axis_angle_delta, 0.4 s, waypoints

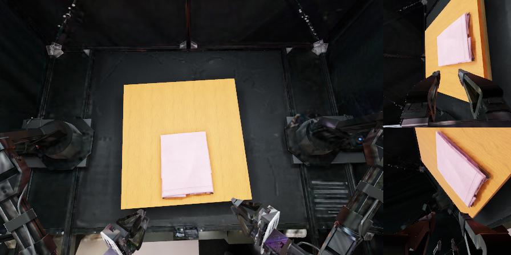R -228 -114 232, 57 68 -46, -56 -8 -82, 29. L -255 127 227, 69 -57 -45, -57 -4 -82, 29. Camera -200 5 840, 30 -1 -95, -2 -100 1

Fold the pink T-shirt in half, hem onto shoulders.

right position: 0.0 0.2 0.3; rotation: 0.94 0.07 -0.33 0.6; gripper: 3.0
left position: 0.2 -0.1 0.4; rotation: -0.69 0.32 0.65 0.8; gripper: 3.0
